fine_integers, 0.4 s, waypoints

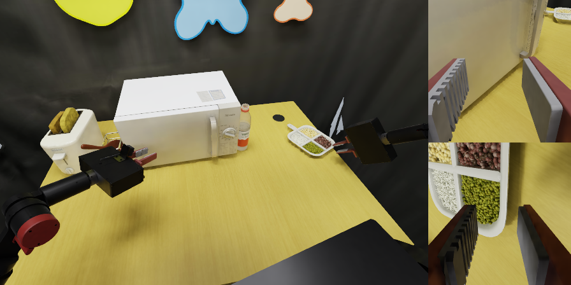R 452 -666 76, 62 15 -77, -75 -19 -64, 24. L 565 16 196, 51 -80 -32, -84 -54 0, 32. Base. Head -20 43. Camera 102 -22 638, 68 -25 -69, -36 -93 -1
45175,-66579,7643,-20001,15620,-5665,2369,56492,1578,19585,19110,-10499,13724,3162,0,0,0,-3512,7485

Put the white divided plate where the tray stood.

46033,-66145,5801,-20008,15659,-5683,2183,56507,1585,19596,19111,-10493,13729,3172,0,0,-2,-3489,7479
